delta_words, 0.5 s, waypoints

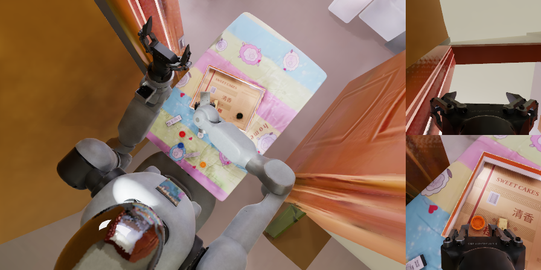R 19 1301 292, 1 92 40, 100 -1 -2, 40. L -71 582 293, 25 -95 18, 80 10 -59, 102. Camera 1329, 1 99 10, 100 -1 0

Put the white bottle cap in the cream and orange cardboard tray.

R left 6 up 71 near 33 tipaway 0 open 10 L right 0 tipaway 0
